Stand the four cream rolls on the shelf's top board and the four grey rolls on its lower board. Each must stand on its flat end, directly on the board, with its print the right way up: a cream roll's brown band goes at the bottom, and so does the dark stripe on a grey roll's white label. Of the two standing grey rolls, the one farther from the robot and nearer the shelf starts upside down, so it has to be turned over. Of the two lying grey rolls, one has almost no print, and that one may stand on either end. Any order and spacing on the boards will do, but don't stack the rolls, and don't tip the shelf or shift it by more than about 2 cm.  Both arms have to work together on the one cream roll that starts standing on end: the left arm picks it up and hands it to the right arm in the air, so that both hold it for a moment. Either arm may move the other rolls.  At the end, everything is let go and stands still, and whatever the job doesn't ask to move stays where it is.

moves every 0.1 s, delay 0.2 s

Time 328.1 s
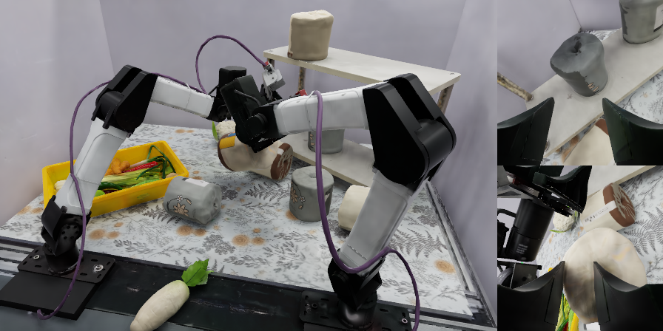C531 R505593440526536590552573456035 L532600483596509526521535409064

R538460464488487479490 L497492495
R541459461488486479490 L497493497
R544458458489486478490 L498497499
R545458455489485478490 L498502501
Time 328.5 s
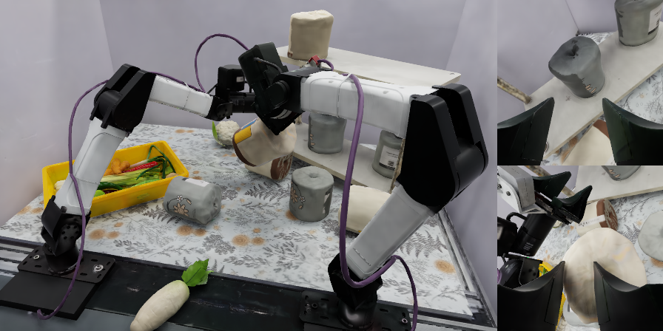C531 R514579432522540589567560457035 L532598481597508524519535409064

R546459453491486478490 L499506502
R545460453492486479490 L499507502
R543461453494486479490 L500507501
R541461454496486478490 L501506500
